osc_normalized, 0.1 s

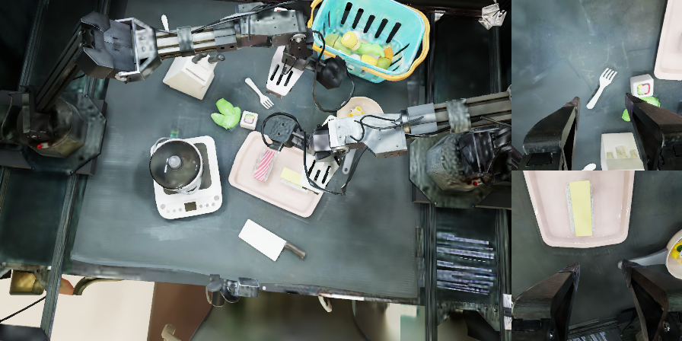R -53 -143 127, 0 -1 -100, 94 -35 0, 42. L 143 -50 120, -1 1 -100, -95 32 1, 48. Camera -247 -15 953, 21 1 -98, 9 -100 1

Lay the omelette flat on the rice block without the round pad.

[0.000, 0.000, 0.000, 0.000, 0.000, 0.000, -0.21, 0.000, 0.000, 0.000, 0.000, 0.000, 0.000, -0.36]
